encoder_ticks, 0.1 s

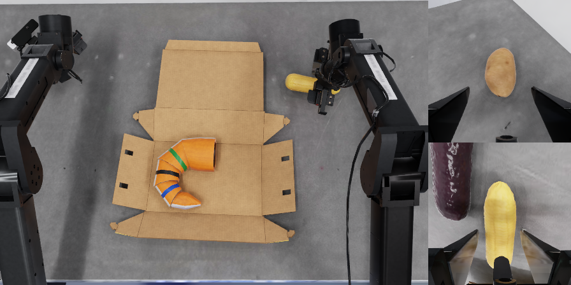R joints 4 145 128 -52 -9 103, 570 -238 25, 35 17 -92, -93 18 -32, 56. L joints 3 137 116 -30 -26 -44, 599 396 70, 54 45 -71, 76 -62 19, 85. Camera -15 -15 848, 46 2 -89, 2 -100 -1
2092,3693,3500,1457,1949,3225,56,2077,3601,3364,1712,1755,1545,85

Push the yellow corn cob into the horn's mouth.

2093,3692,3490,1469,1936,3225,14,2077,3601,3364,1712,1755,1545,86
